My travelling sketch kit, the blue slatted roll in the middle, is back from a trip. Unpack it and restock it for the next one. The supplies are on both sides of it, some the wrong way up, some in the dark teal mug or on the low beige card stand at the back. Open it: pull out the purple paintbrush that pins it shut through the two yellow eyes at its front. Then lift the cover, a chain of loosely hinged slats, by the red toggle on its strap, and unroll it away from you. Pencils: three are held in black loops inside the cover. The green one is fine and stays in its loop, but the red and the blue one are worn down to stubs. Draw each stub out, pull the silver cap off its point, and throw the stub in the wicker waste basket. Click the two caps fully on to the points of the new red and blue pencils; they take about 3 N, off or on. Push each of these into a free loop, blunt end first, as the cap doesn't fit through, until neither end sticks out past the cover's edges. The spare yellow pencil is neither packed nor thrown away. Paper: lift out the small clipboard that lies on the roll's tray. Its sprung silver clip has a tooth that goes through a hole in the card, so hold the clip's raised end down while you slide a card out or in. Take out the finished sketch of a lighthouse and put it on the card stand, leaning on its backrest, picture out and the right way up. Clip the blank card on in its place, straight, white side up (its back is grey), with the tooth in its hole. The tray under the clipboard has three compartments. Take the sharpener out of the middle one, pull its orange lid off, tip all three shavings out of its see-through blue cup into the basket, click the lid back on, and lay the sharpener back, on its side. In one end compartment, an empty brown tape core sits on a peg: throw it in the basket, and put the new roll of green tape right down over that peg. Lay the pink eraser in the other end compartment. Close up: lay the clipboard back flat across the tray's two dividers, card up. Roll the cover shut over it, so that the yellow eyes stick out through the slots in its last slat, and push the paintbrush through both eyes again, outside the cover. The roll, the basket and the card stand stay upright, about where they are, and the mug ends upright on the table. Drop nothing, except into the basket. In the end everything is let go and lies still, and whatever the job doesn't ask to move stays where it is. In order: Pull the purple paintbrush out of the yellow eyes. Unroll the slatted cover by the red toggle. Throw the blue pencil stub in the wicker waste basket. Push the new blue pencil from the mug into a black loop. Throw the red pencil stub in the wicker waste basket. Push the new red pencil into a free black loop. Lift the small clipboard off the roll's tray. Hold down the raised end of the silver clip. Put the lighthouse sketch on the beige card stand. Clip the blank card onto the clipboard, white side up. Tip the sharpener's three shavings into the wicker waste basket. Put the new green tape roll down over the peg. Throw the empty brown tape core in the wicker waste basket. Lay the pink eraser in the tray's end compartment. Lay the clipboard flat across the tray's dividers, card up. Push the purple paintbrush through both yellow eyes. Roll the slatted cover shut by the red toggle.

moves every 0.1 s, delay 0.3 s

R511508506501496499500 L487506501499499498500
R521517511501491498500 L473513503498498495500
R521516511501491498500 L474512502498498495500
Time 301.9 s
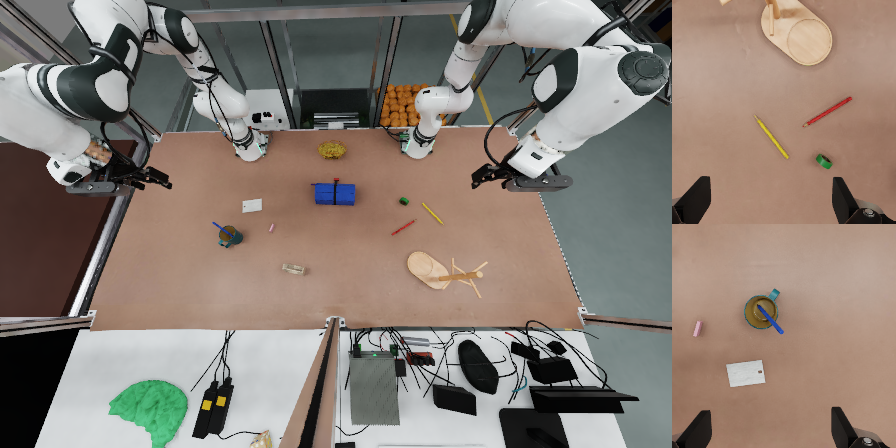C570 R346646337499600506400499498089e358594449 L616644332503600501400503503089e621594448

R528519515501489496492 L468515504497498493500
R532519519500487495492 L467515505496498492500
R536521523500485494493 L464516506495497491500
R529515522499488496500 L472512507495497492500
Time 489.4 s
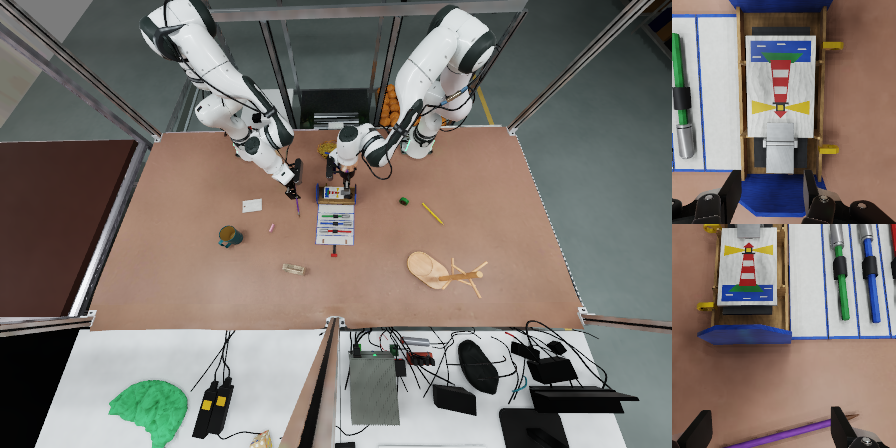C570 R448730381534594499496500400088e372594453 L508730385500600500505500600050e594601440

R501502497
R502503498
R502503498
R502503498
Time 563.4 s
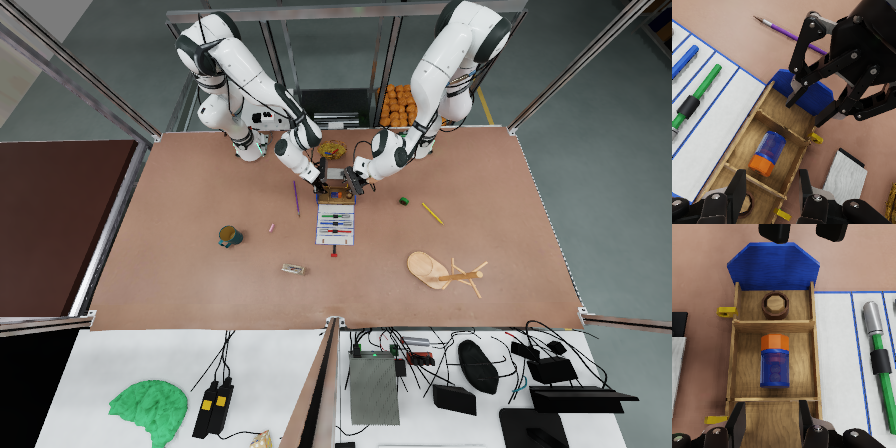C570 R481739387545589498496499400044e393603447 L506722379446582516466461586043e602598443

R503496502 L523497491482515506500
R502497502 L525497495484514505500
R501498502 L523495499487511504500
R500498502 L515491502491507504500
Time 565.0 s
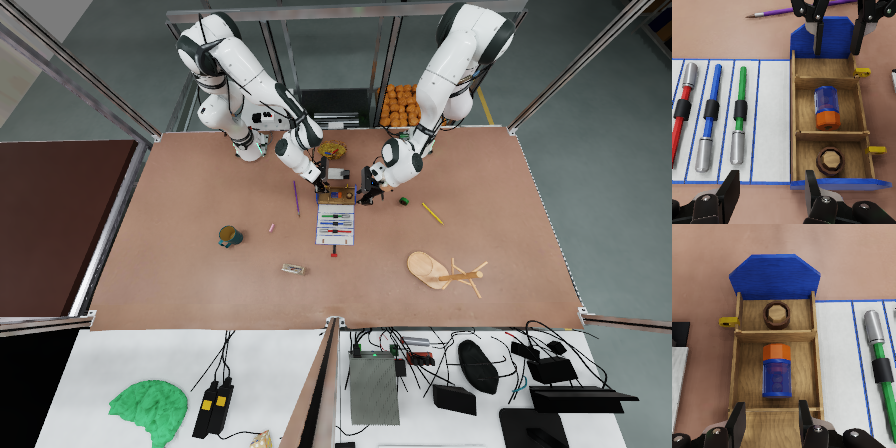C570 R483738387547588498496500400044e394603447 L522729368446584503505499600052e603598441

L502481509499499504500
L502481509499499504500
L500483507499500503500
L499487504
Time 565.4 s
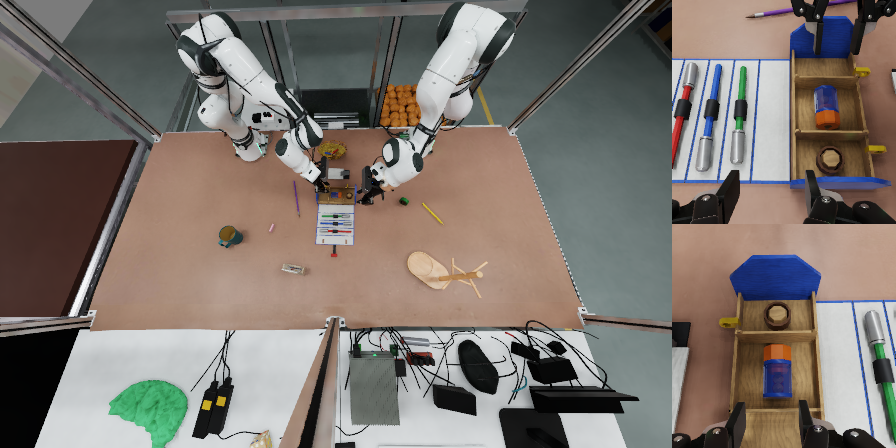C570 R483738387547588498496500400044e394603447 L522729368445583503504499600052e604598442

L498492502
L497498500
L497501499
L498503499
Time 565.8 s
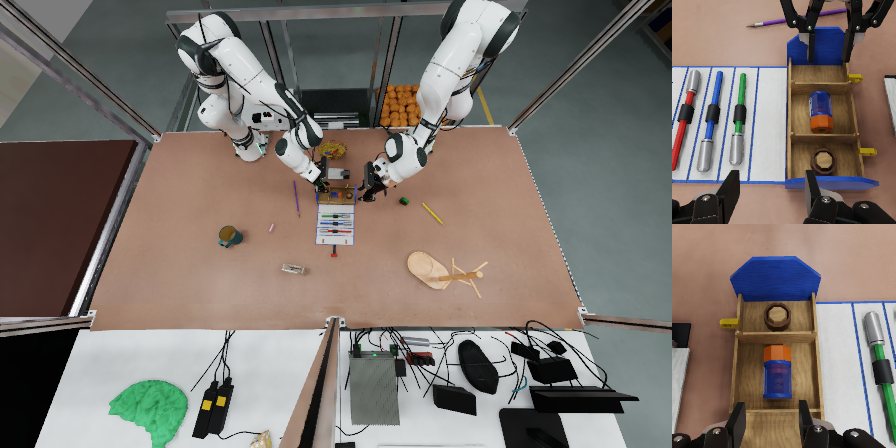C570 R483738387548588498496500400044e394603447 L523724370443582501504501600052e606596446

L498503498
L498503498
L498503498
L498503497
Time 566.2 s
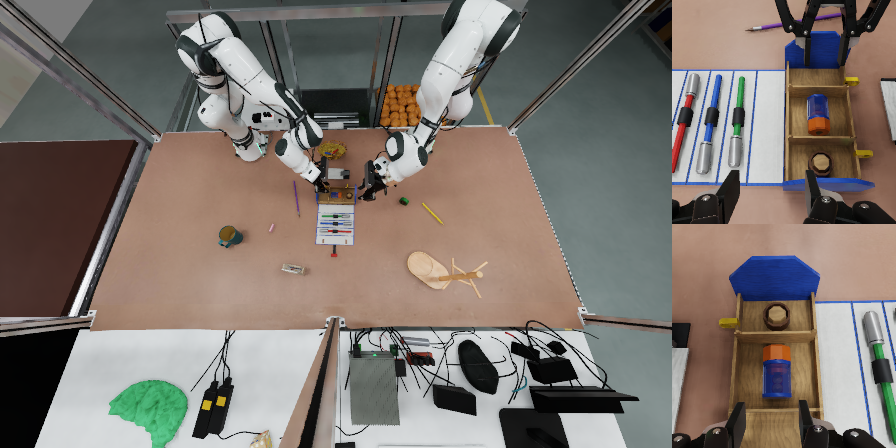C570 R483738387548588498496500400044e394603447 L523724371443582502504501600052e607596446

L498503497
L498503497
L498502497
L498501497
L498500497
L499500498
hold
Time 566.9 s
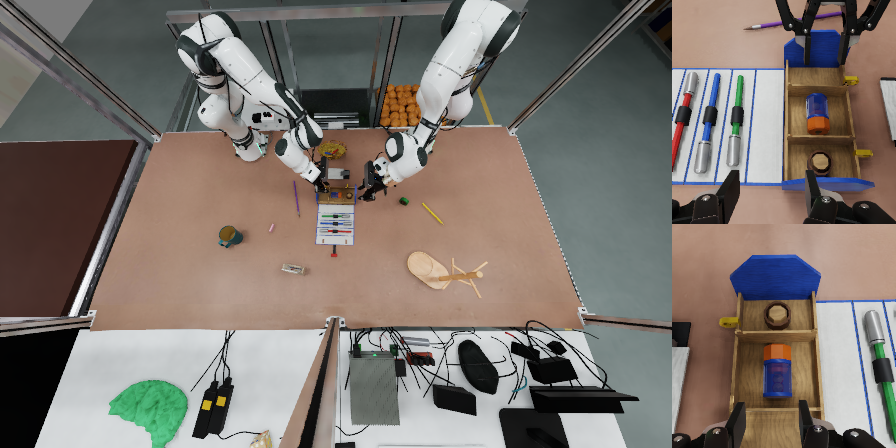C570 R483738387547588498496500400044e394603447 L523724371443582503504500600052e607596446

hold
hold
hold
R509510495
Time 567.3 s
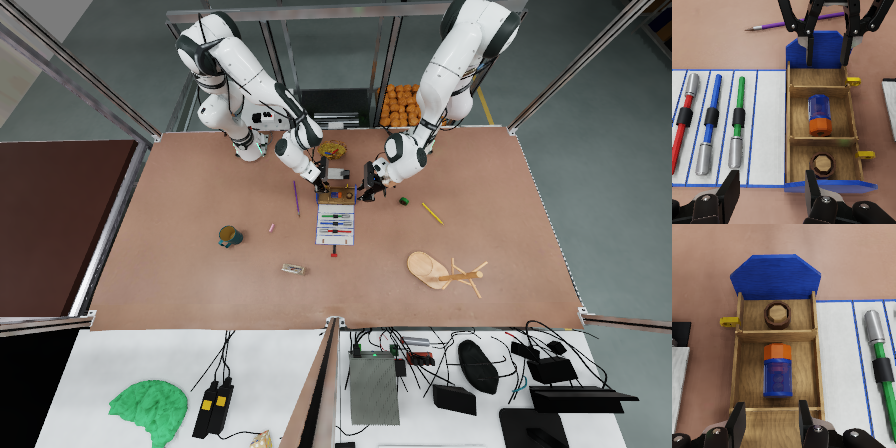C570 R483738387547588498496500400044e394603447 L522724370443582502505500600052e606596445

R518521492499501499500
R518521491
R522530490
R523536488
R522537487
R521537487
R519534487499501502500
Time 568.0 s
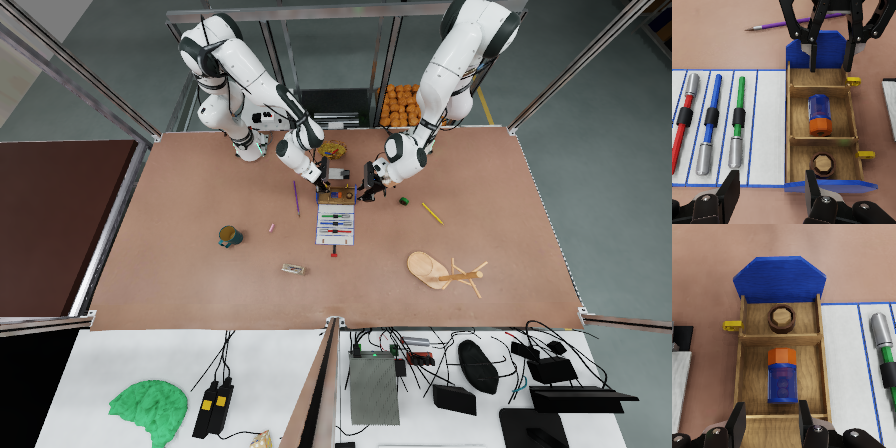C570 R485741389549587499496501400044e396605446 L522724370443582502505500600052e606596445

R517530488
R515527488
R513522488
R513521489
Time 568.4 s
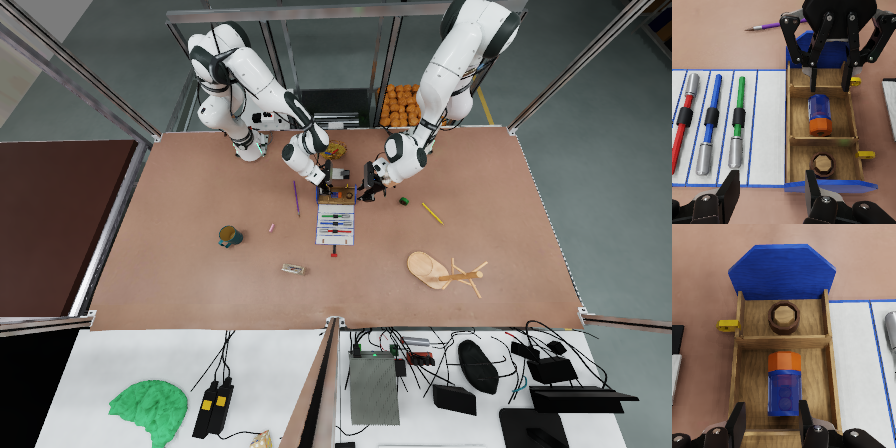C570 R489748389548588499496501400044e401608444 L522724370443582502505500600052e606596445

R512521489
R512520489
R511520488
R511520488
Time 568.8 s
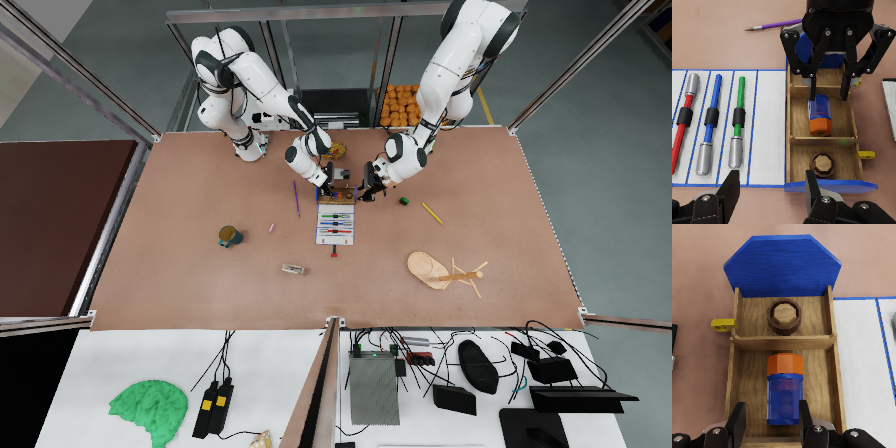C570 R490751389547588499496501400044e404610443 L522724370443582502505500600052e606596445

R510519489
R510518490
R509518490
R509517491
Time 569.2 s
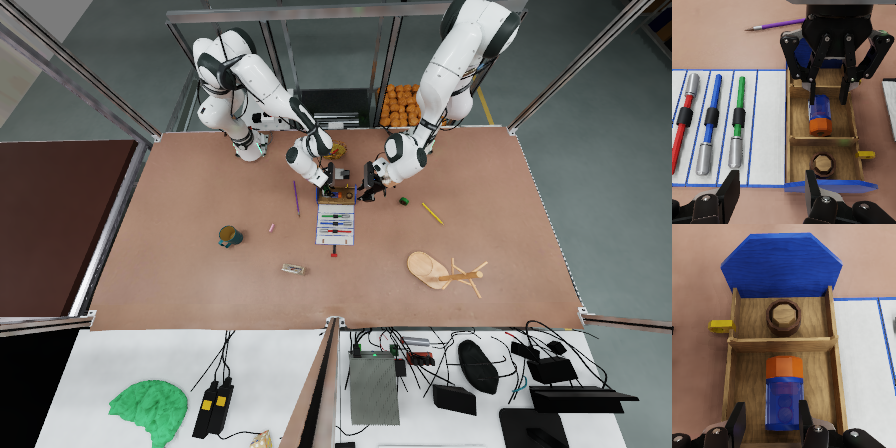C570 R491752389547588499496501400044e405611442 L522724370443582502505500600052e606596445

R508517491
R508517491
R507516491
R504514493
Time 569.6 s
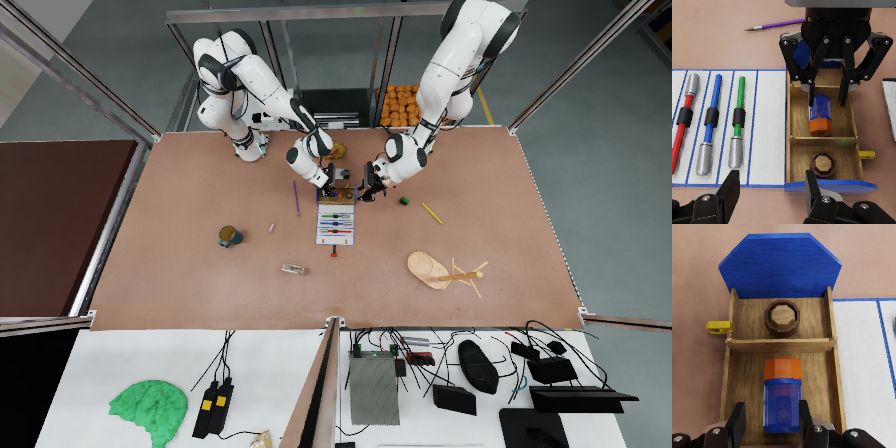C570 R491752388548588498496500400044e406612441 L522724370443582502505500600052e606596445

R502510495
R501503498
R500497500
R500494502
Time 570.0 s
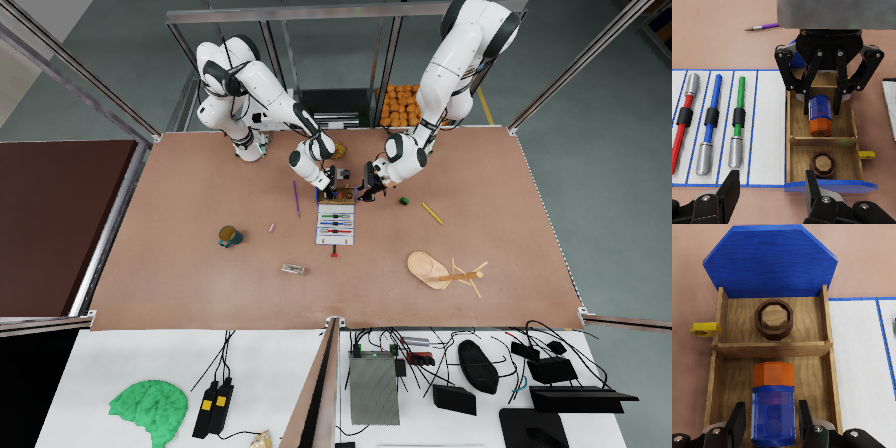C570 R493757386547588498495500400044e408615439 L522724370443582502505500600052e606596445

R499494502
R498495503
R497495503
R497495503
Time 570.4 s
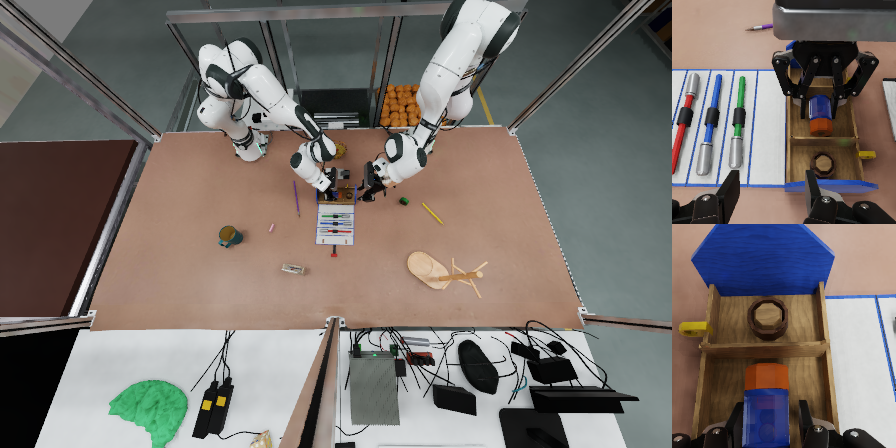C570 R494757386547588497495500400044e409616438 L522724370443582502504500600052e606596445

R497495503
R497495503
R496497503
R495499504
R495500504
R497501503
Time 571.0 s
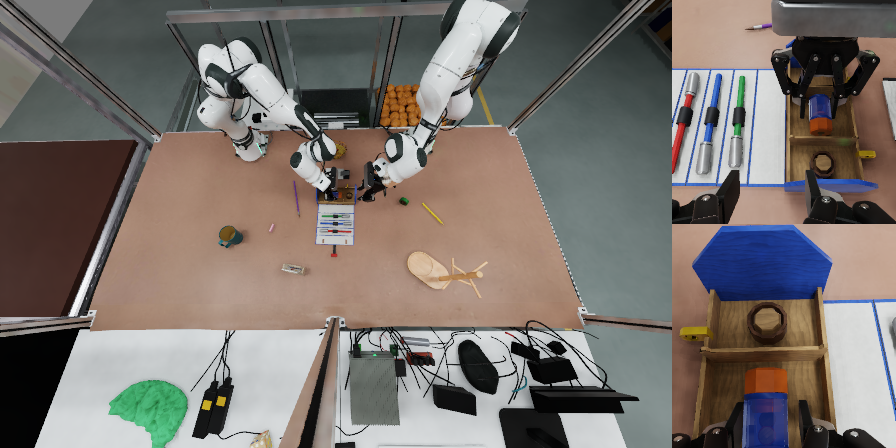C570 R494756385548588497495500400044e408616438 L522725370443582502504500600052e606596445

R499500502
hold
hold
hold
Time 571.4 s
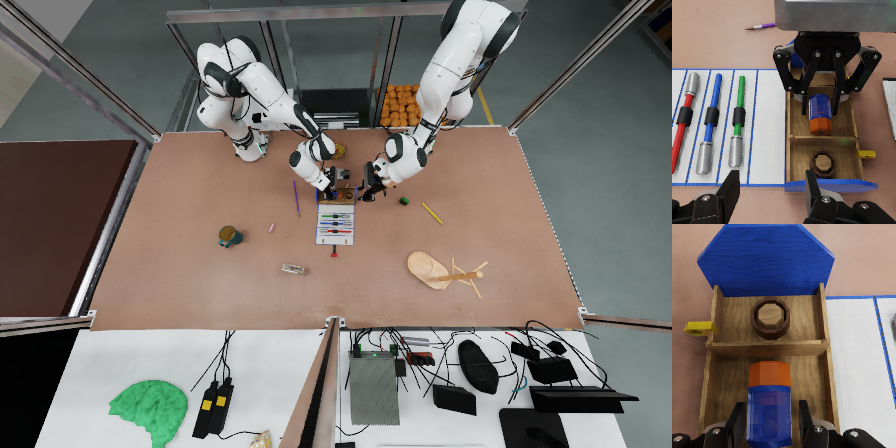C570 R493756386547588497495500400044e408615439 L522725370443582502504500600052e606596445

R501500500500499500460 L490494495500500497500
R501501500500499500460 L480488489500500493500
R501501500500499500460 L469483483500499489500
R501501500501500500468 L459479478500499487500
R501501500501500500468 L456481476500499487500
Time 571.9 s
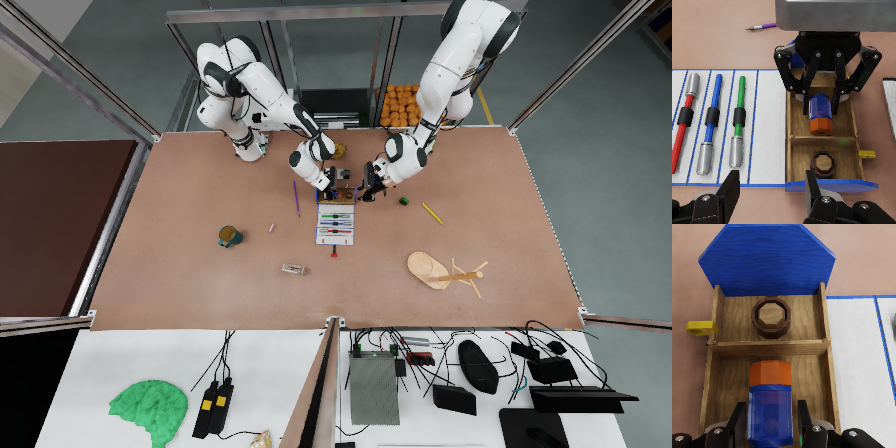C570 R493756386547588497495500400032e408615439 L522724370444583502505501600052e606596445

R501501500501500500468 L455486475501499487500
L456491473502499486500
L459495471502499486500
R498495501 L470501476502498489500
